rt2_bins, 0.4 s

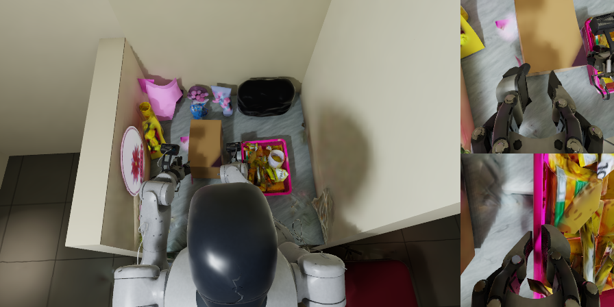R 511 -76 71, 46 -19 -87, 0 -98 22, 10. L 461 172 273, 68 -26 -68, -20 -96 17, 22. Camera 34 -15 1384, 38 0 -92, -5 -100 -2

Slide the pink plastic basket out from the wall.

0 128 130 129 128 127 128 201 128 128 128 128 128 128 211
